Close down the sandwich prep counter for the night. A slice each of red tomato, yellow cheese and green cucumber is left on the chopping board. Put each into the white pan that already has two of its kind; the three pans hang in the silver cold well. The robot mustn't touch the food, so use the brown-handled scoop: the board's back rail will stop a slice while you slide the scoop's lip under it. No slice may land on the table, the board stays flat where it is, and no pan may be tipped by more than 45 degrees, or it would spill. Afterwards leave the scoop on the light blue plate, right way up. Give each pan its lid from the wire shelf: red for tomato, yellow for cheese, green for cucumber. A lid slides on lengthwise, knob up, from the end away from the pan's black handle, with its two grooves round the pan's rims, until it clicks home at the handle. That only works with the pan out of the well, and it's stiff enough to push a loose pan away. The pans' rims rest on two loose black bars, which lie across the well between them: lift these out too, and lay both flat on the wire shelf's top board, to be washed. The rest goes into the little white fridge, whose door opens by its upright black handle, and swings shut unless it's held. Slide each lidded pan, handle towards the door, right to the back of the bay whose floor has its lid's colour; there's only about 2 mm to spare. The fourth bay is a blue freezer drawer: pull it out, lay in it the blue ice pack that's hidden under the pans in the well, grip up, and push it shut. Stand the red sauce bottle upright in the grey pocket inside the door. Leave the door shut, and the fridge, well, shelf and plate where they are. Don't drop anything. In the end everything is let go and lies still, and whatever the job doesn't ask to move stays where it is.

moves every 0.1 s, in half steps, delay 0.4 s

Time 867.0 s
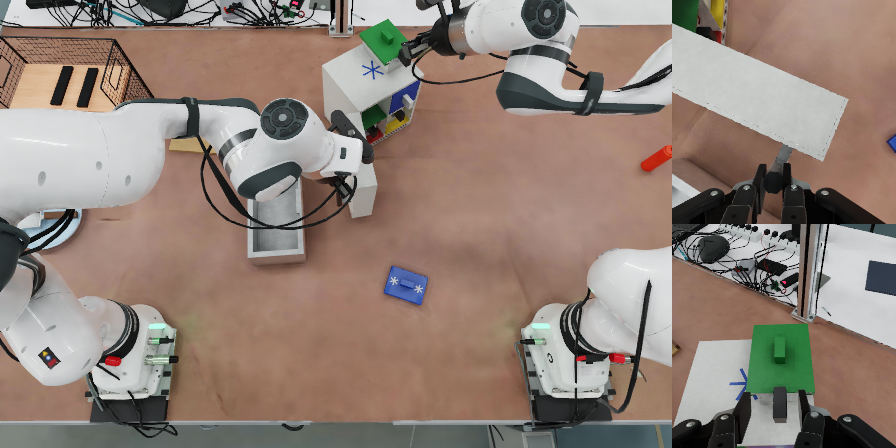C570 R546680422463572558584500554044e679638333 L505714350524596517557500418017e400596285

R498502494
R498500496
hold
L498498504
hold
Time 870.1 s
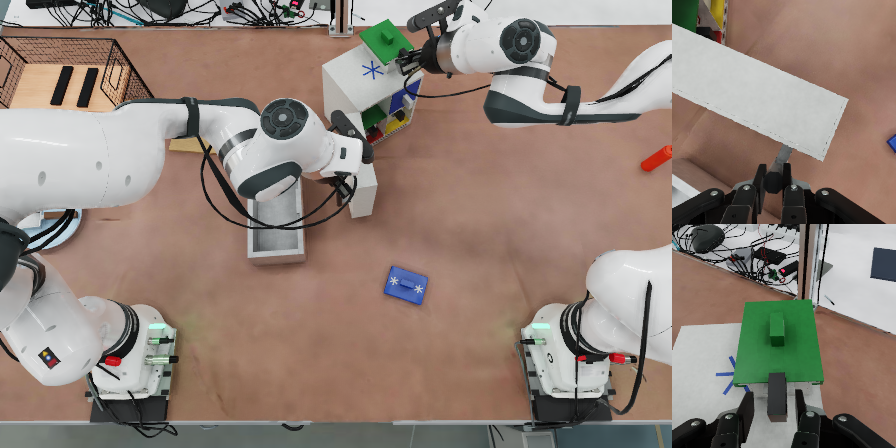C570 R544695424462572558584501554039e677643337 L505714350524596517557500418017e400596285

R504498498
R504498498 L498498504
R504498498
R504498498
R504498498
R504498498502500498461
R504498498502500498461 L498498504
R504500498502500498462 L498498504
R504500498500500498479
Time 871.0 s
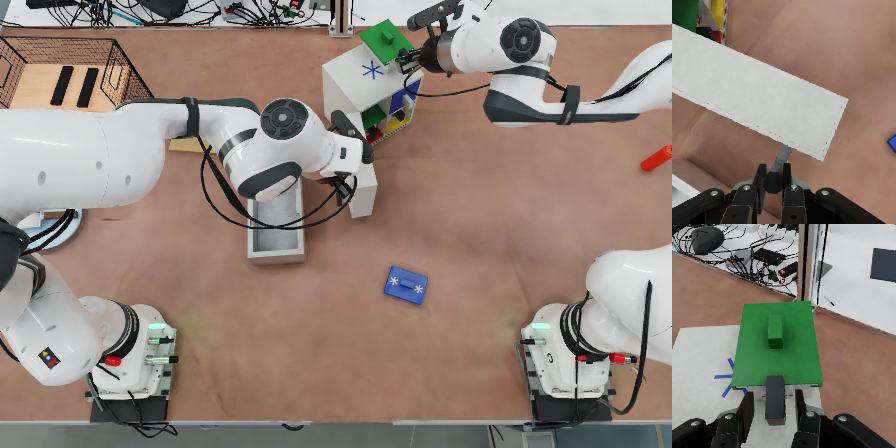C570 R544695425462572558584501554039e677643337 L505714350524596517557500418017e400596285

R506500498500500498483 L498498504
R506500498500500498483
R506500498500500498483 L498498504
R504500498
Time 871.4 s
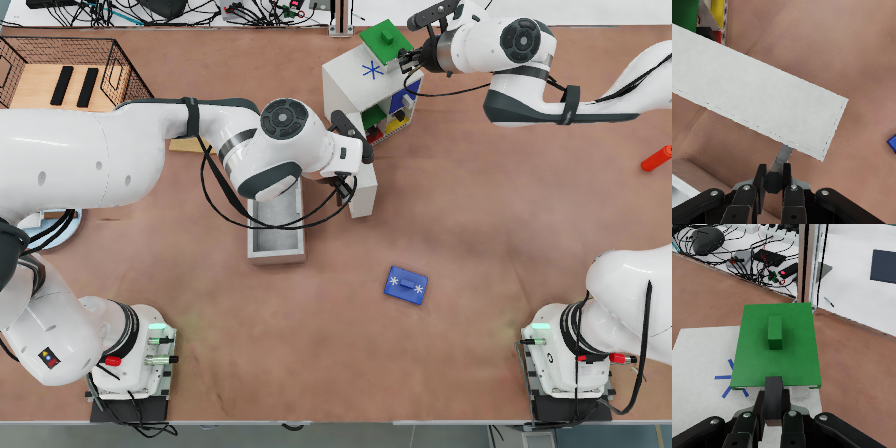C570 R544695425462572559584501554017e677643337 L505714350524596517557500418017e400596285

R504500498 L498498504
hold
L498498504
R502488500
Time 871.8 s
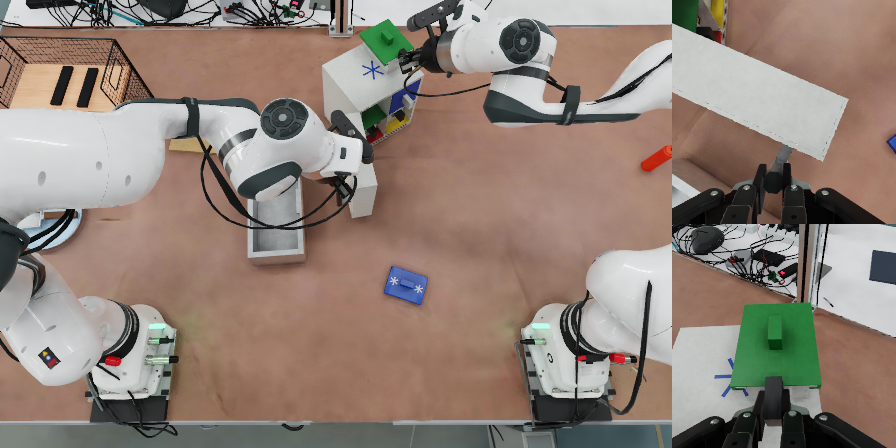C570 R545695425463572559584500554017e677643337 L505714350524596517557500418017e400596285

R500476500 L498498504
R502450494
R502426488
R516434464 L498498504
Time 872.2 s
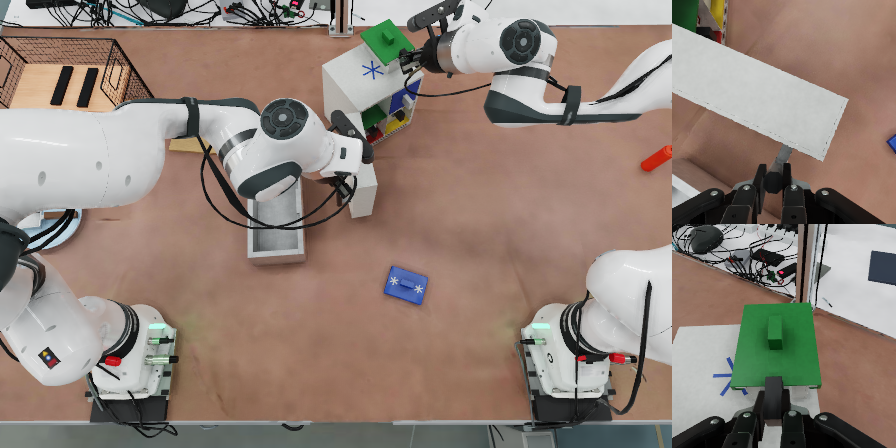C570 R545695425463572559584499554017e677642336 L505714350524596517557500418017e400596285

R532454444 L498498504
R546480426 L498498504
R554496416
R556500412
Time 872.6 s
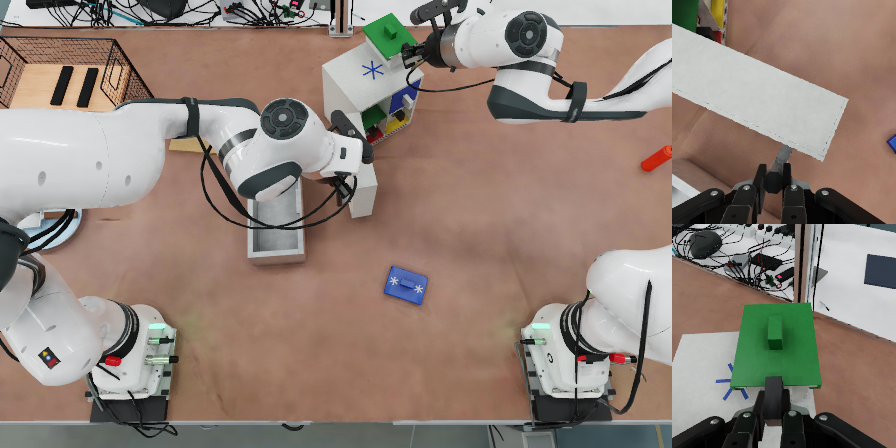C570 R546688424463571560585500553017e678641335 L505714350524596517557500418017e400596285

R554496412
R550492414496500504490
R546488416496500506490
R544484418496500506490 L498498504
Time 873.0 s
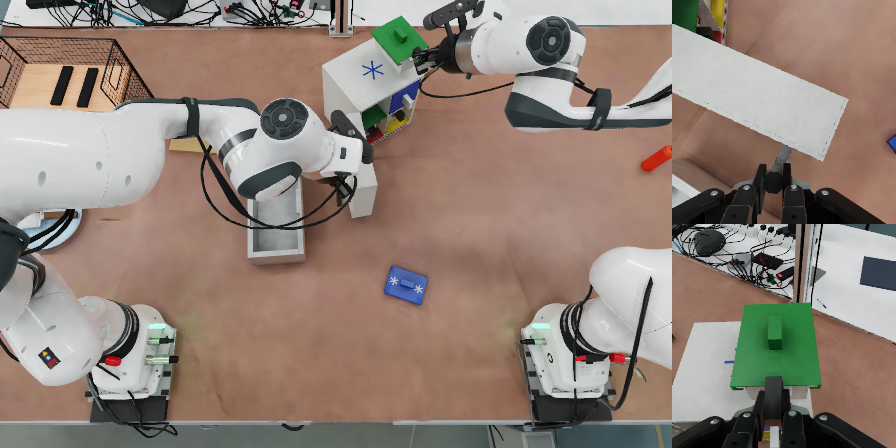C570 R552685415464572560584497554017e685638328 L505714350524596517557500418017e400596285

R542480418496500508490
R536478416496498510490 L498498504
R528476412498496510490
R516474408498494512490
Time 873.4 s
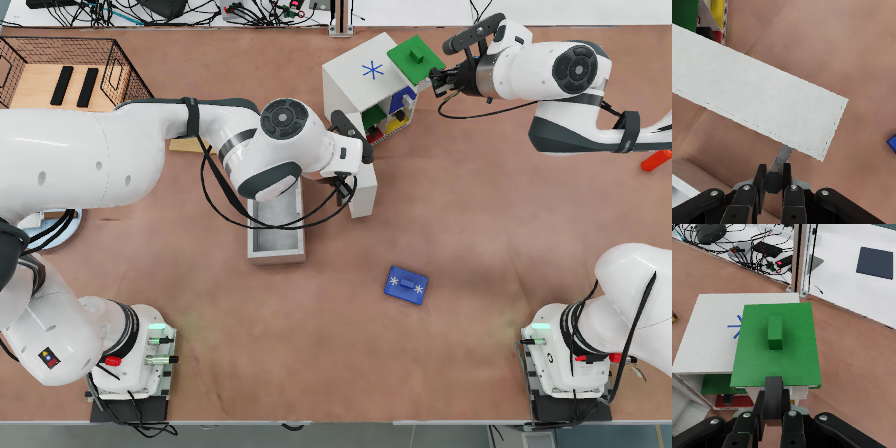C570 R561687402465573559584496554017e694636319 L505714350524596517557500418017e400596285

R504472406496492514490
R494472406496490514490 L498498504
R490472408496490514490 L498498504
R482490424498490516490 L498498504
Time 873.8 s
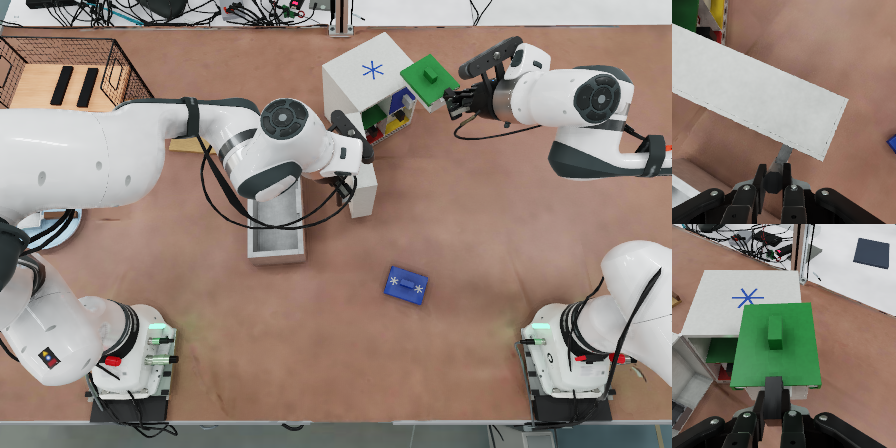C570 R568689390466573559583494555017e701635309 L505714350524596517557500418017e400596285

R474508440498490516490 L498498504
R468526462500490516490e514536512 L498498504
R458534484504490518490e504532528 L498498504
R452540496504490520490 L498498504
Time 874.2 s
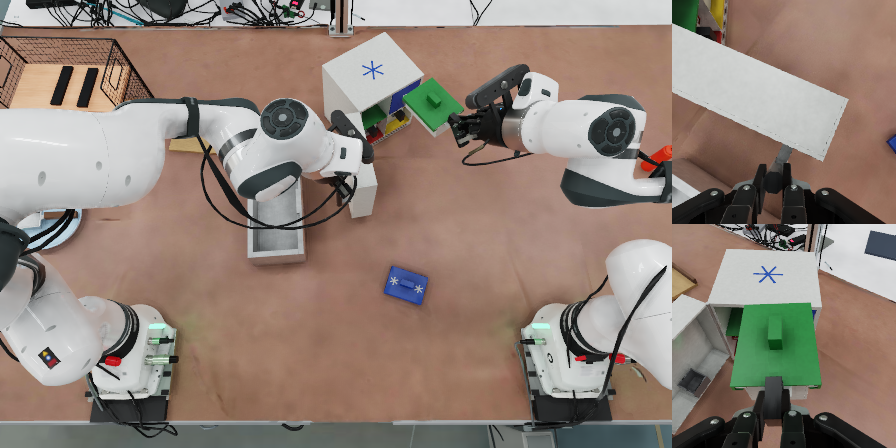C570 R569692375464574557581494559017e706636302 L505714350524596517557500418017e400596285

R446544500504490518490 L498498504
R438540508504488516490
R434532514504488516490 L498498504
R436518520504488514490
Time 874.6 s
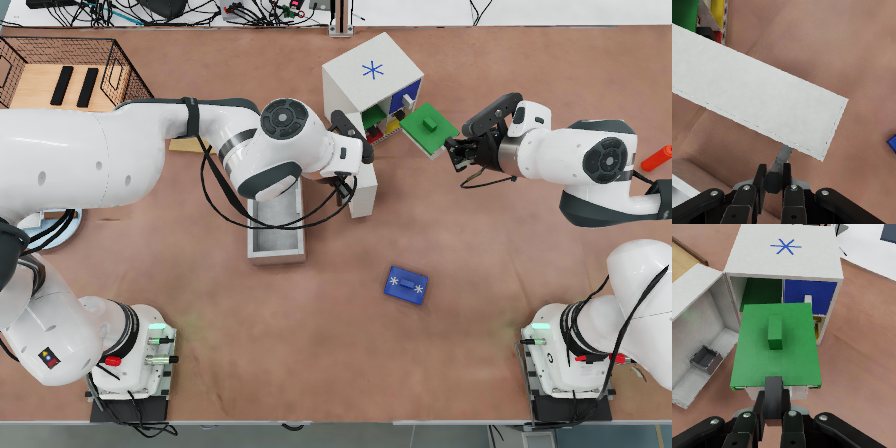C570 R569702367462575554579495561017e707638302 L505714350524596517557500418017e400596285

R440504534504490514490 L498498504
R444492542506490514490 L498498504
R446484544506490514490
R450480538506492512490 L498498504
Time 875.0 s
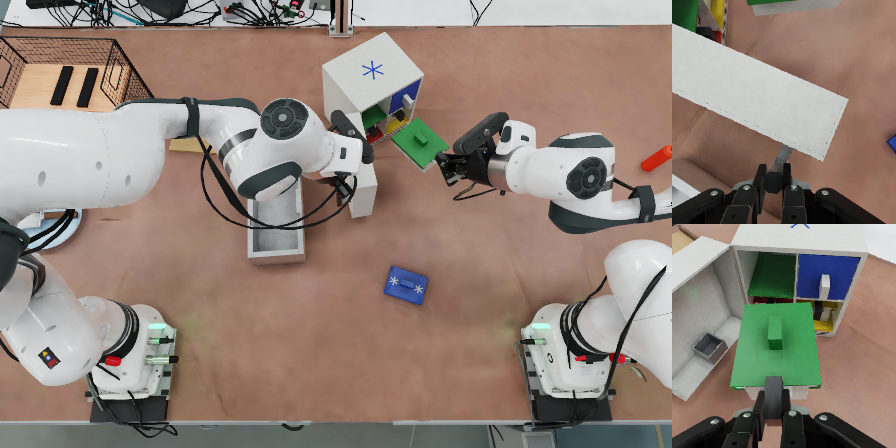C570 R566714365459575552576497565017e706642307 L505714350524596517557500418017e400596285

R452478534504492512490 L498498504
R454476532504490512490
R454478534506490510490
R456480534506488510490 L498498504
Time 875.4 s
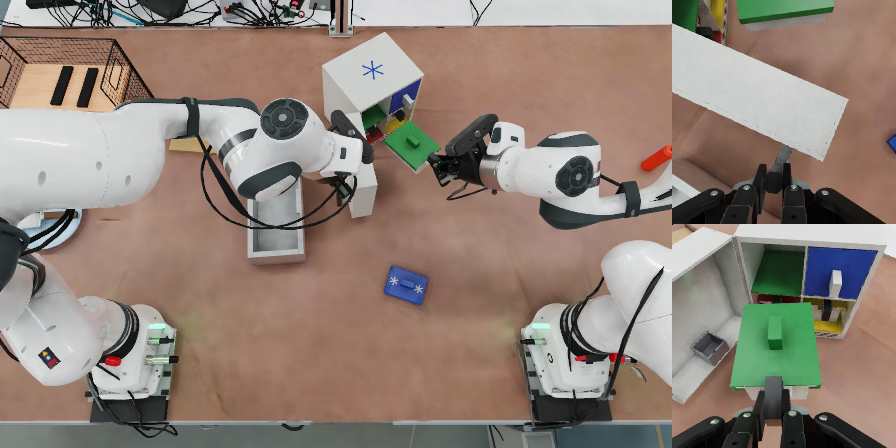C570 R563718368457574551574498567017e704644312 L505714350524596517557500418017e400596285

R456480534506488510490 L498498504
R458478528506488510490
R460476524506490508490
R462474520506490508490e486504522
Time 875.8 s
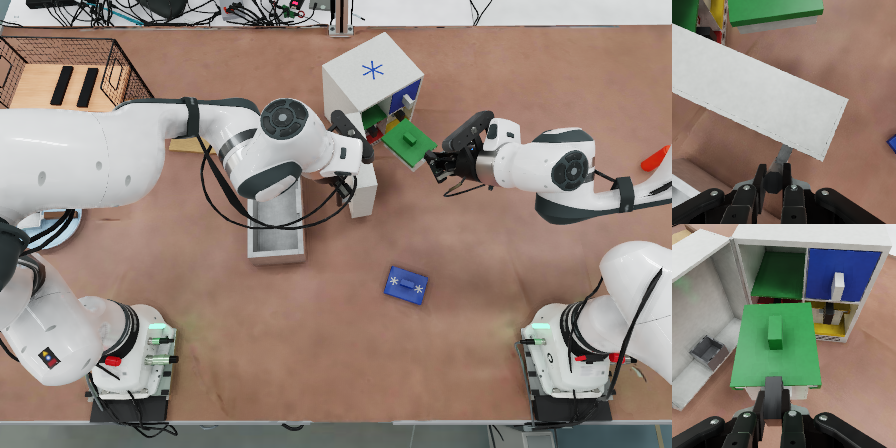C570 R561719370456574550574499567017e703644315 L505714350524596517557500418017e400596285

R462472518506492508490 L498498504
R464472516506492508490 L498498504
R466474516506492508490 L498498504
R470478516506492506490 L498498504
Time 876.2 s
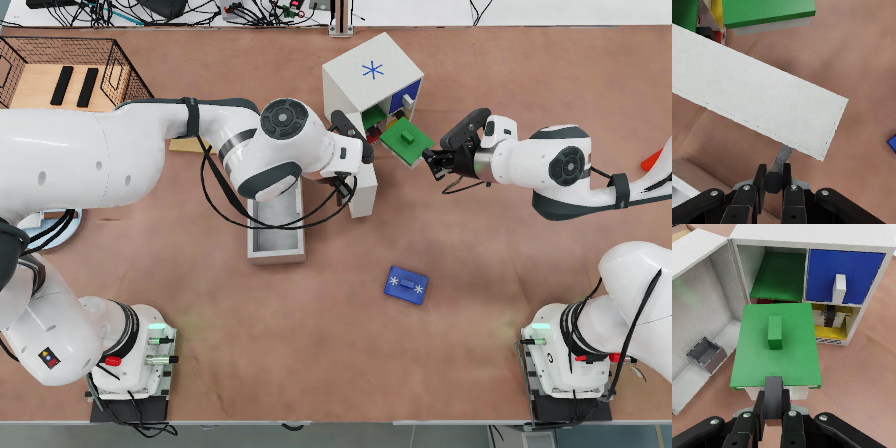C570 R560720372455574550573499568017e702645316 L505714350524596517557500418017e400596285

R480486512504496504490 L498498504
R490494506 L498498504
L498498504
L498498504
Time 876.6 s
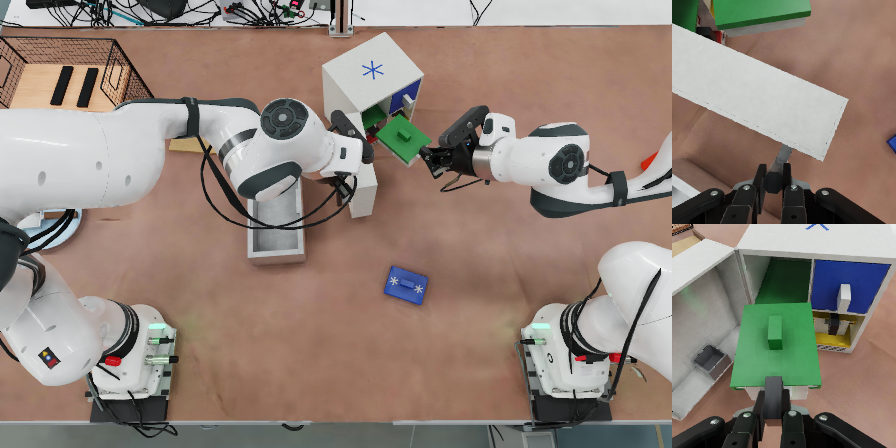C570 R558718373452572550572500570017e701645317 L505714350524596517557500418017e400596285

R504500498 L498498504
R504500498
R504498498 L498498504
R504498498 L498498504
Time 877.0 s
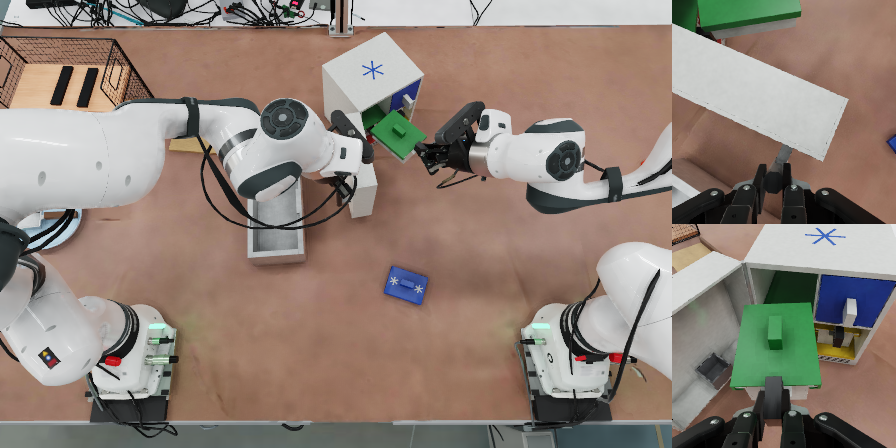C570 R555716374450571550570499571017e700645319 L505714350524596517557500418017e400596285

R504498498
R504498498 L498498504
R504498498
R504498498 L498498504
R504498496 L498498504
R502498496 L498498504
R500498494
R500498496 L498498504
hold
L498498504
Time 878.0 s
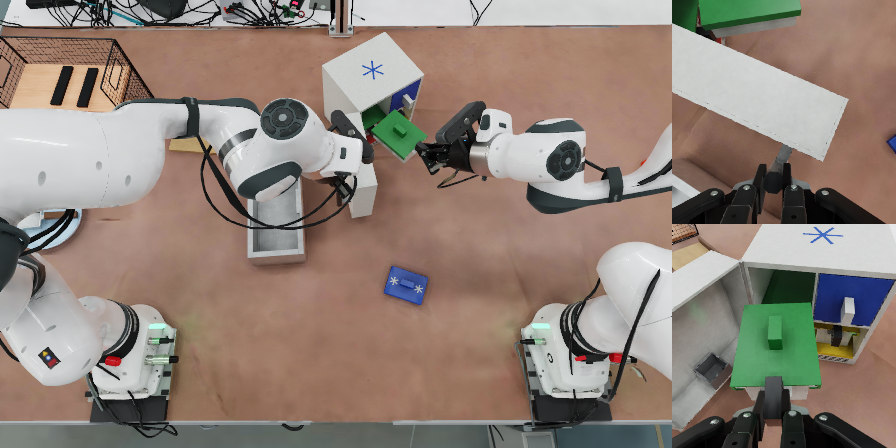C570 R556717375451571550571499571017e700645319 L505714350524596517557500418017e400596285

L498498504
hold
L498498504
L498498504
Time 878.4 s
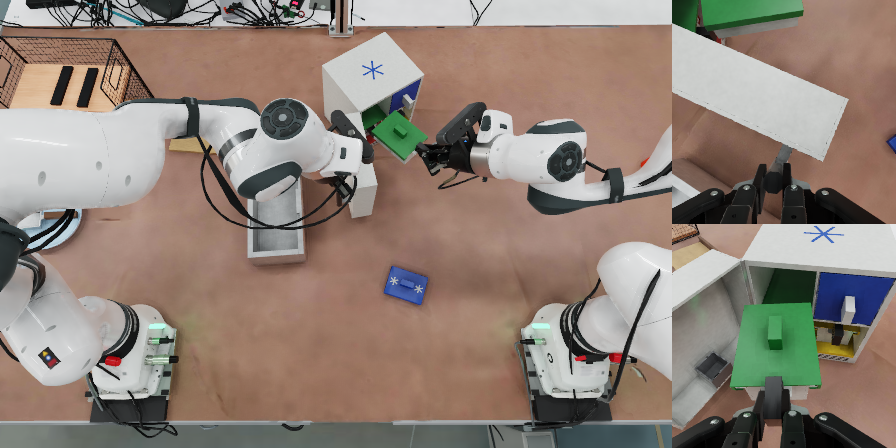C570 R556717374450571550571499571017e700645319 L505714350524596517557500418017e400596285

R492500508 L498498504
R484498516498498500490 L498498504
R476498524 L498498504
R468496530496498498490 L498498504
R460496532496496496490 L498498504
R456500532494494496490 L498498504
R462504524494494494490 L498498504
R474508518496494494490 L498498504
R484512510496496494490 L498498504
R492516506496496494490 L498498504
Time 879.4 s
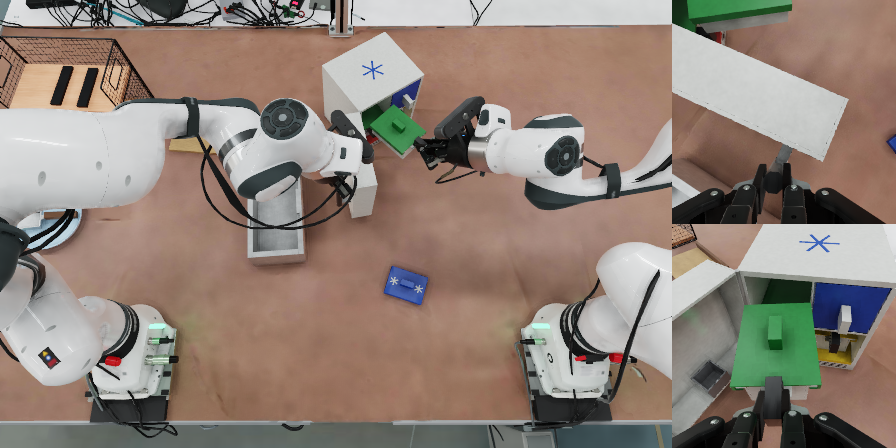C570 R554715378450570551571500570017e698645320 L505714350524596517557500418017e400596285

R498516508496498494490 L498498504
R502516510496500494490 L498498504
R504512514496502494490 L498498504
R506510514496504494490
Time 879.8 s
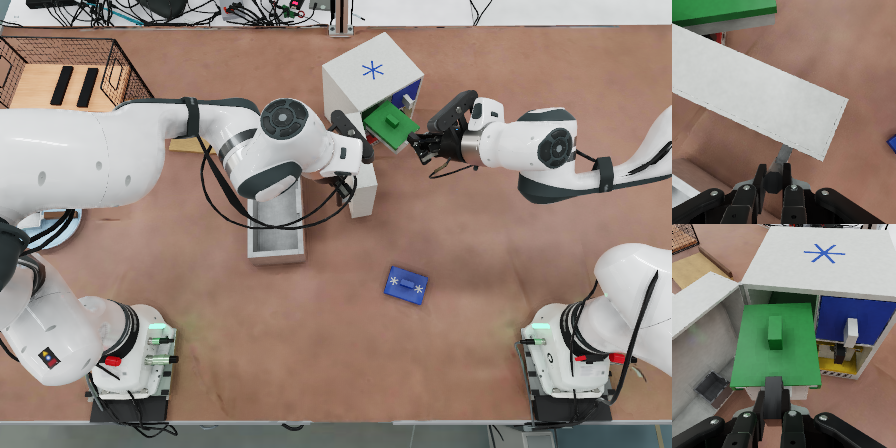C570 R551714379450570550571501571017e696645323 L505714350524596517557500418017e400596285

R504508510496502494490 L498498504
R502508508 L498498504
R502508508 L498498504
R502508508 L498498504
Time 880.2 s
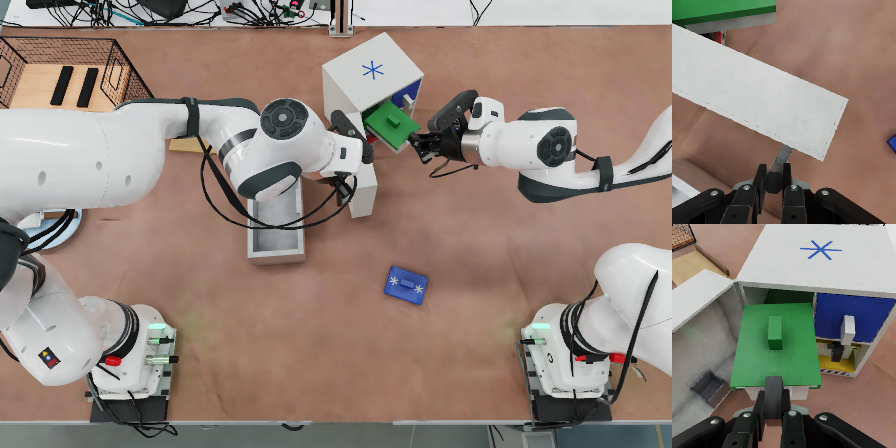C570 R551715380450571550572501570017e696645323 L505714350524596517557500418017e400596285

R496508508498504494490 L498498504
R492508506498508494490 L498498504
R486506506500512496490 L498498504
R482502506498516498490 L498498504
R478500506500516498490 L498498504
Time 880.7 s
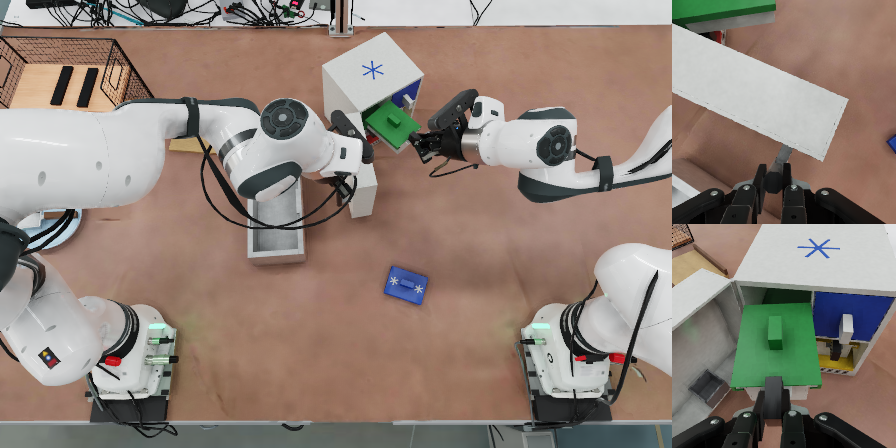C570 R552715381451571550572501569017e696645323 L505714350524596517557500418017e400596285

R478498508500516498490 L498498504
R478498510502516498490 L498498504
R478496512502514500490 L498498504
R482496512504510500490 L498498504
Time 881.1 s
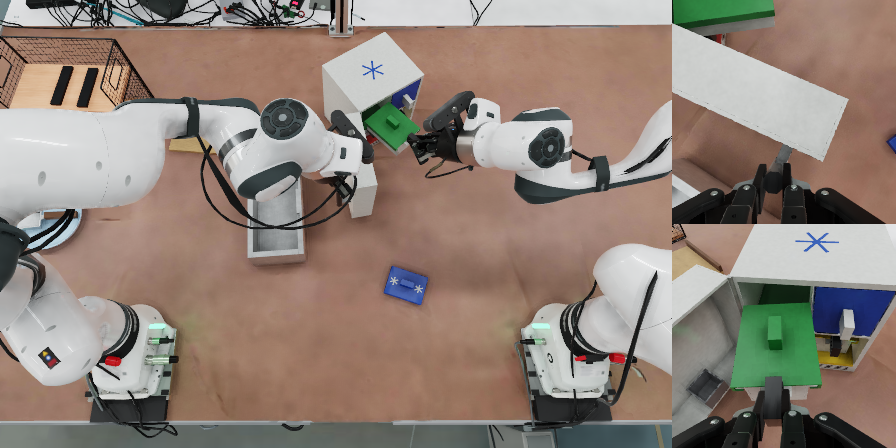C570 R550716380454573551575501567017e694645325 L505714350524596517557500418017e400596285

R488496512504506500490 L498498504
R494496510504504500490
R496496510504504500490
R496496508504504498490 L498498504
